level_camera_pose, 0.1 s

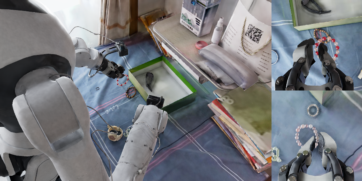R 83 908 544, 11 91 39, 96 0 -28, 7. L -58 794 759, 62 74 24, 38 -2 -93, 7. Camera 920, 1 77 64, 100 -1 0
R521727386511591539596500472007 L485699440562574524538498407007

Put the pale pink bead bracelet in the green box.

R521722386511591540596500472000 L495698439565572524535499406000
